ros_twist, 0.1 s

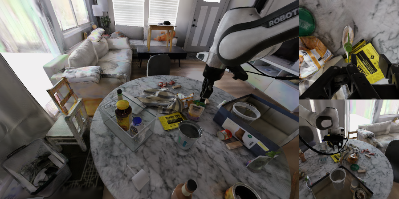R 606 -111 183, 0 -3 -100, -53 85 -2, 41. Camera 431 387 515, 59 -52 -62, -63 -78 5

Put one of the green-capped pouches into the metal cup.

twist: {linear: {x: 0.015, y: -0.030, z: -0.003}, angular: {x: 0.00, y: -0.06, z: 0.01}}
gripper: {position: 0.041}
